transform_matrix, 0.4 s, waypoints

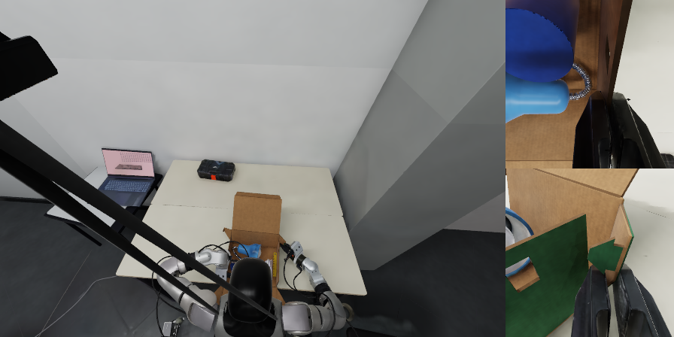R 323 -146 62, 68 70 -22, 71 -71 -4, 6. L 239 122 89, 35 -1 -94, 5 100 1, 2. Camera -79 -15 1034, 69 4 -72, 5 -100 0
right matrix: 0.176 0.707 0.684 0.323 0.128 -0.706 0.697 -0.146 0.976 -0.035 -0.215 0.062; gripper: 0.006
left matrix: -0.936 0.053 0.347 0.239 0.054 0.999 -0.007 0.122 -0.347 0.012 -0.938 0.089; gripper: 0.002

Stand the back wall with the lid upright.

right matrix: 0.115 0.683 0.721 0.300 0.162 -0.729 0.665 -0.143 0.980 0.040 -0.195 0.047; gripper: 0.000
left matrix: -0.938 0.029 0.346 0.241 0.033 0.999 0.004 0.124 -0.345 0.015 -0.938 0.090; gripper: 0.000
